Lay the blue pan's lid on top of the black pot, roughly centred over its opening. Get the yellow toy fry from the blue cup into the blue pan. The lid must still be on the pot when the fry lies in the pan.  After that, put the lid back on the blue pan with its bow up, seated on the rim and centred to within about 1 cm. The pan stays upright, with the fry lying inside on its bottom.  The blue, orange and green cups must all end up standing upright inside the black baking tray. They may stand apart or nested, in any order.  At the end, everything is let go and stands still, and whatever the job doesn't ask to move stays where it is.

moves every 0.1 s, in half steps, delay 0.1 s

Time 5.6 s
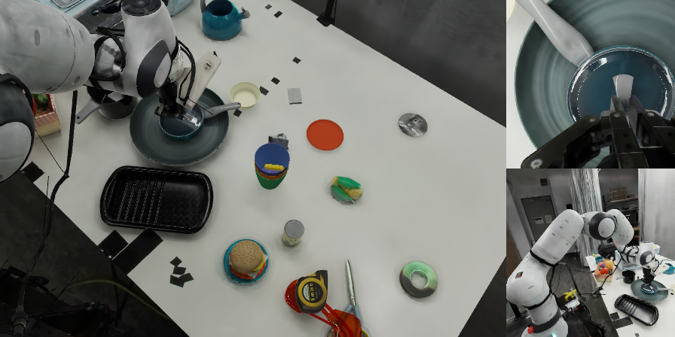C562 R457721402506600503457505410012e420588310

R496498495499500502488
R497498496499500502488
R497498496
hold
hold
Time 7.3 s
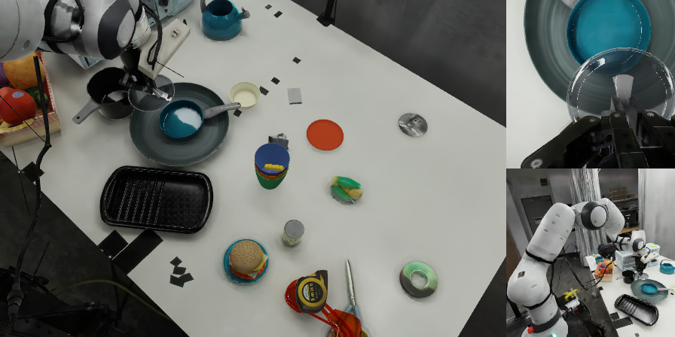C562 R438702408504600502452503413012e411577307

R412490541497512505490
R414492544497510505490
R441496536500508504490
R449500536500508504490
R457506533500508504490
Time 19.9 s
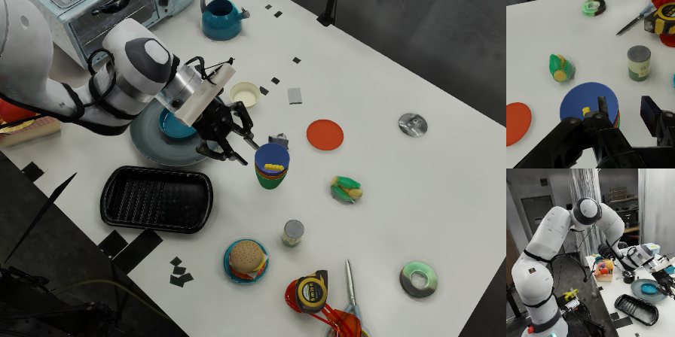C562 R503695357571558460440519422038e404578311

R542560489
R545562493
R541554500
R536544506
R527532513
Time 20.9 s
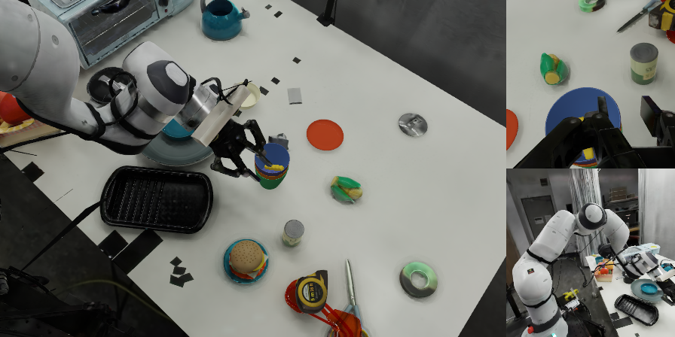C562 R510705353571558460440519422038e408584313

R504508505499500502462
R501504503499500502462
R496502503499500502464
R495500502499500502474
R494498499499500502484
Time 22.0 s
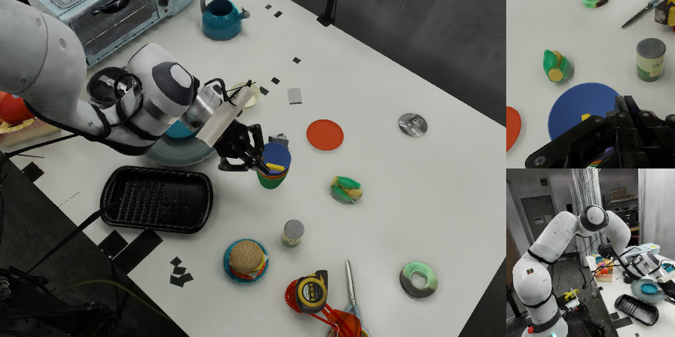C562 R511706354571559461441519422004e409586314

R497496496
R497496496
R490466493
R486434488
R485390485
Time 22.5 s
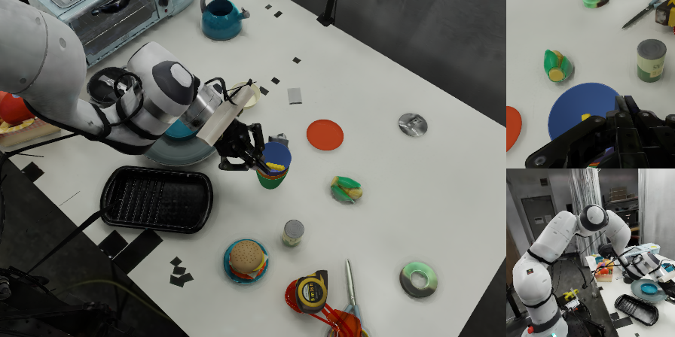C562 R511704354571559461441519422004e409583312

R485356485
R466360500504504505495
R445378513509506509495
R421434528514508517495
R408480539517510523495
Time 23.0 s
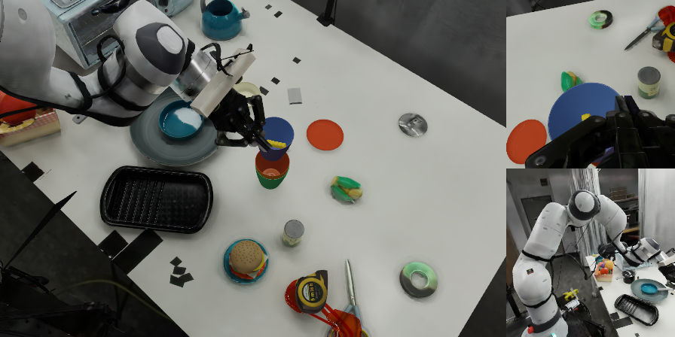C562 R508681358568563463439521424004e406571305

R406512542519510524495
R410526544519510524495
R416530545519512524495
R421528548521512525495
R426526553522512526495
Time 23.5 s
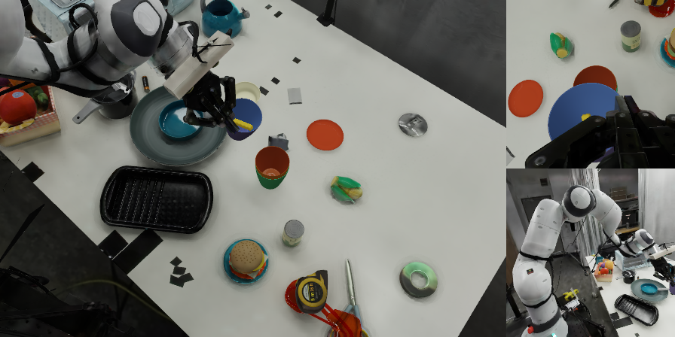C562 R490683367555577468431520430004e404567302

R430524558525510525495
R433526561525510525495
R433528561527510526495
R432532563527510526495
R433534564528510524495
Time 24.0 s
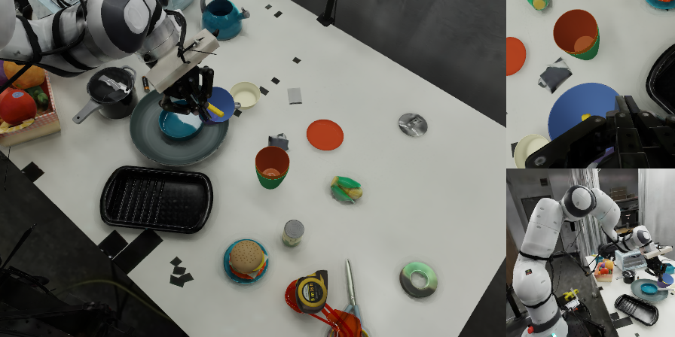C562 R476687378539589478424517438004e405566301

R434536562528510524495
R433538561530510525495
R433544559530510525495
R433548557530510525495
R432554554529510527495
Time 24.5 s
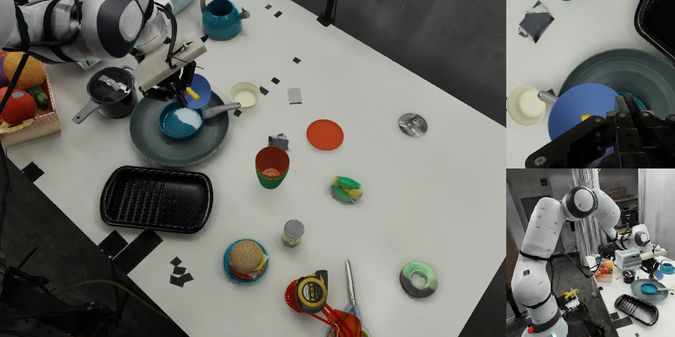C562 R462691390523597493418516445004e407567301

R436558551530510525495
R456550535522508519495
R463548530520508518495
R468544526519508515495
R468540526517508514495
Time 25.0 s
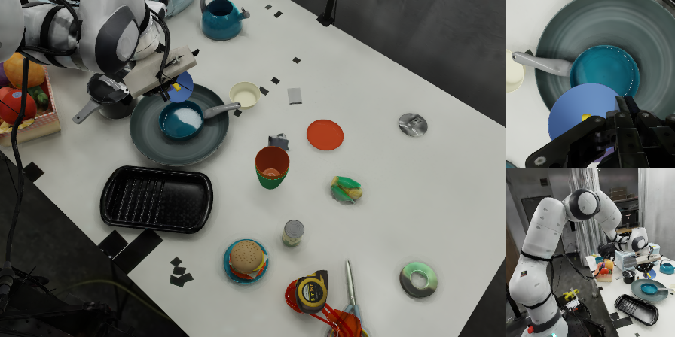C562 R451697398510599507414512450004e409568301

R472538521516506513495
R481534515511504508495
R486532513510504507496
R488532509508504507496
R487532511508504507496
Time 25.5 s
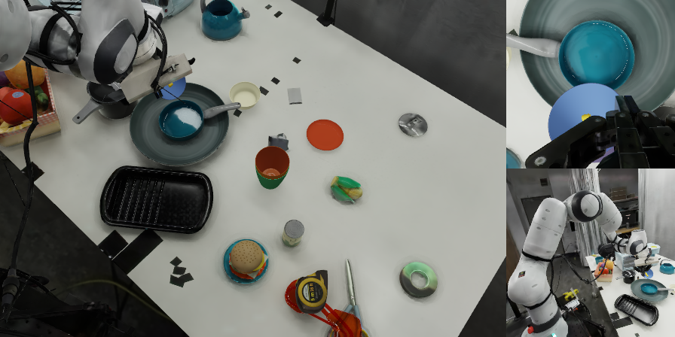C562 R447699401505599514413511453004e411569301

R488532509508504507496
R488532509508506507496
R488532509508506507496
R492530507506504506496
R496528503504504505496
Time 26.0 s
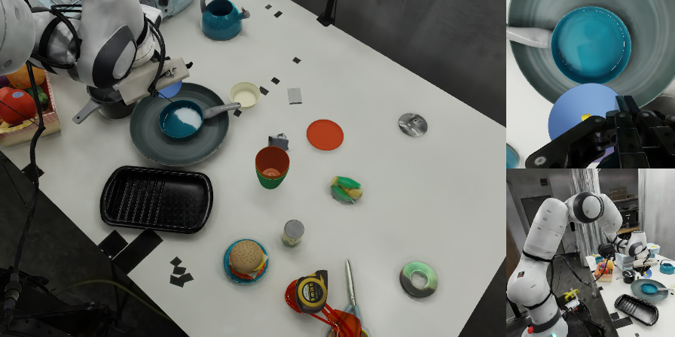C562 R444701403502598517412509454004e412570302

R500526500
R503524499
R503524499
R501524498
R501522498
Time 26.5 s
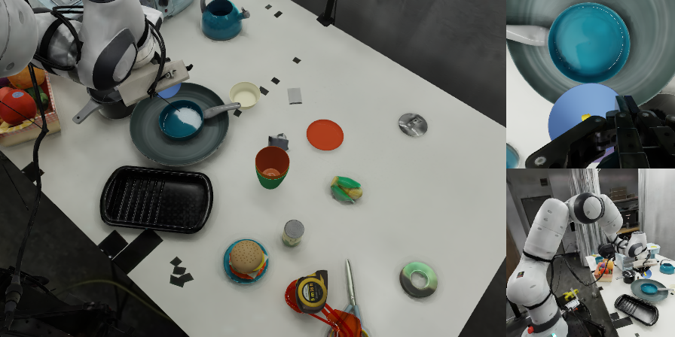C562 R444702404500598518411509455004e413571302

R503516499
R503506499
R504500500
R504496500
R504494500
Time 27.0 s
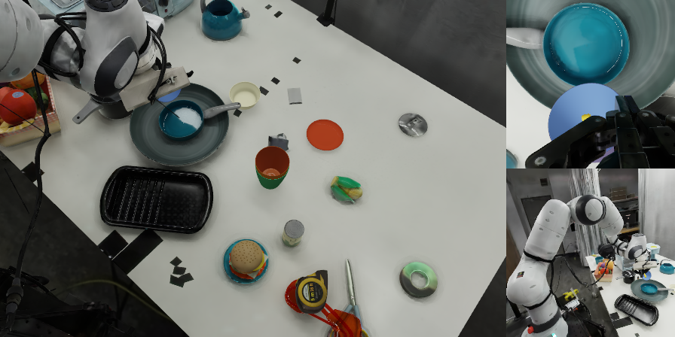C562 R444705403500598519411508456004e413572303

R502494501
R502494501
R499494502
R499496502
R500496500
hold
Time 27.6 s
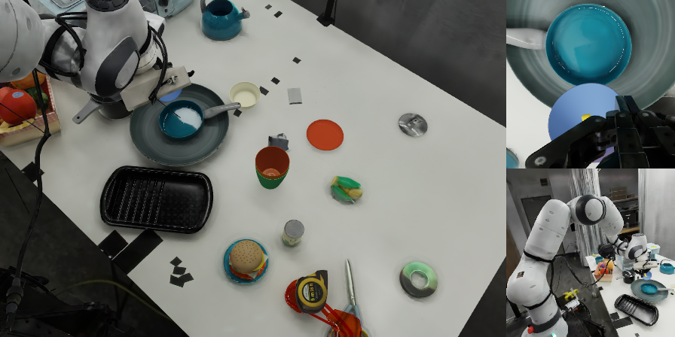C562 R445704404501598519411509456004e413572303

hold
hold
hold
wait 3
R500512496510500507496
R502522492521500516496
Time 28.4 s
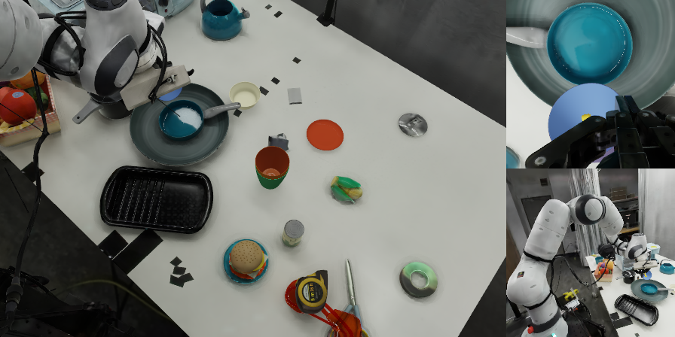C562 R444704404500598519411509456004e415572302

R506534489534500525496
R512544486541500529496
R517548486545500531496
R516544491546502529496
R510530503538502523496
